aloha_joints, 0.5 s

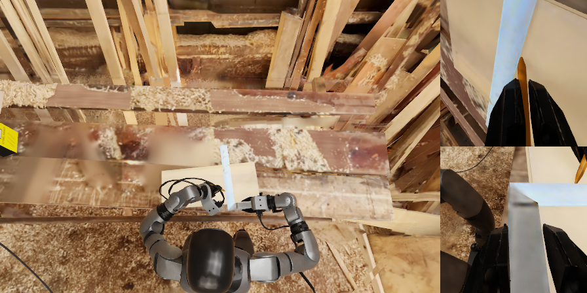R joints -17 -57 20 -3 28 -7 72, 204 -104 33, -6 86 -50, 99 10 6, 28. L joints -42 40 -32 -21 34 -12 -71, 265 -2 46, 26 -58 -77, -34 70 -63, 7. Camera 75 -4 1100, 33 0 -94, 2 -100 1
[-0.736, 0.701, -0.563, -0.363, 0.593, -0.206, -1.234, 0.09, -0.294, -0.990, 0.351, -0.050, 0.483, -0.116, 1.258, 0.35]

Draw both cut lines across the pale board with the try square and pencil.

[-0.657, 0.698, -0.579, -0.524, 0.659, -0.104, -1.286, 0.00, -0.294, -0.990, 0.351, -0.051, 0.483, -0.116, 1.258, 0.00]
